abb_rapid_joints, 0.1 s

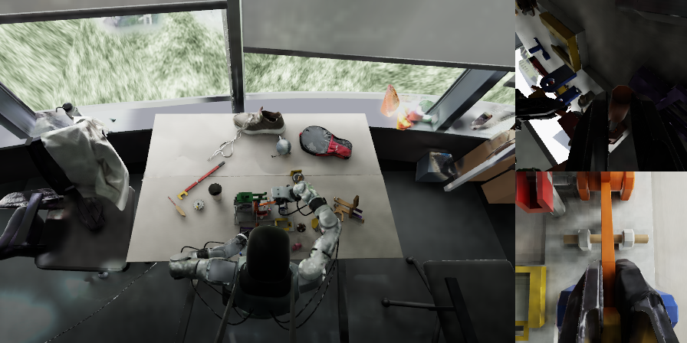R joints -88 -41 93 37 51 1 60, 327 -40 62, -8 60 -80, 99 13 0, 9. L joints -15 62 -58 -44 79 13 -34, 190 37 34, 56 -55 -62, -10 70 -71, 15. Camera -92 37 1154, 46 1 -89, 7 -100 2
T_ROB_R: MoveAbsJ [-88.2,-41.2,93.0,36.7,51.3,1.1,59.7], vmax, fine, tool0;
T_ROB_R: g_MoveTo 8.9;
T_ROB_L: MoveAbsJ [-14.7,61.6,-58.1,-43.7,78.8,13.4,-34.1], vmax, fine, tool0;
T_ROB_L: g_MoveTo 14.5;

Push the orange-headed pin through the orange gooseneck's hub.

T_ROB_R: g_MoveTo 0.0;
T_ROB_L: MoveAbsJ [-16.8,61.8,-57.2,-42.3,76.0,12.4,-33.6], vmax, fine, tool0;
T_ROB_L: g_MoveTo 0.0;
